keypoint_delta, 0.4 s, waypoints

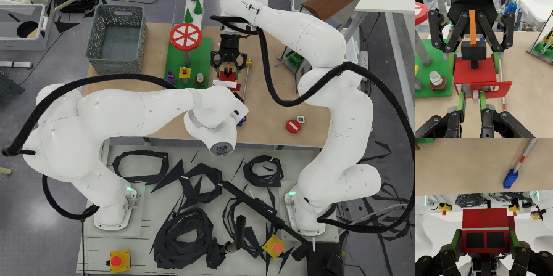R 92 1015 656, -6 67 -74, 100 0 -7, 63. L 83 1022 603, 8 46 88, 100 -1 -9, 20. Camera 1178, 1 93 37, 100 -1 0

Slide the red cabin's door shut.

R500500500541500497460500503 L475500502503500500494500501
